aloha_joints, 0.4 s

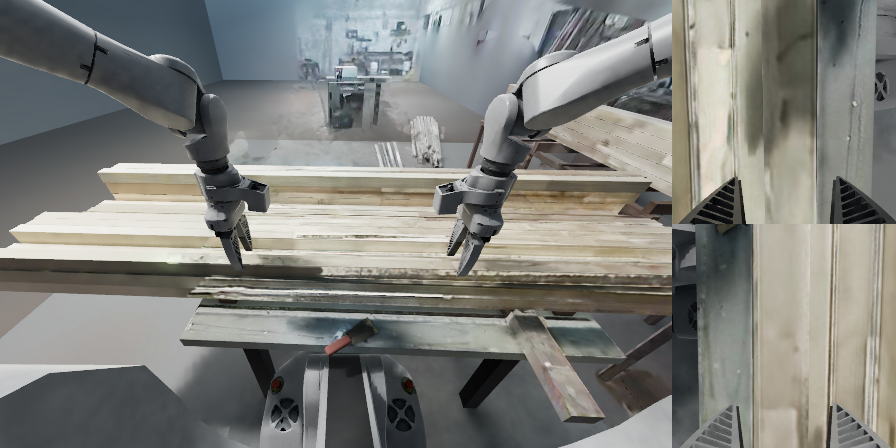R joints 52 -46 -153 -112 51 -36 48, 207 -273 942, 0 1 -100, 100 -3 0, 61. L joints -49 43 150 -108 -48 32 -50, 228 262 939, 1 -1 -100, -100 4 -1, 60. Base. Camera -229 25 1377, 81 0 -59, 0 -100 0
[-0.847, 0.758, 2.614, -1.891, -0.836, 0.563, -0.877, 0.50, 0.912, -0.795, -2.662, -1.961, 0.891, -0.626, 0.841, 0.50, 0.000, 0.000, 0.000]

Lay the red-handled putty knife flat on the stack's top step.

[-0.893, 0.763, 2.617, -1.897, -0.835, 0.563, -0.919, 0.57, 0.959, -0.792, -2.658, -1.980, 0.898, -0.638, 0.877, 0.51, 0.000, 0.000, 0.000]
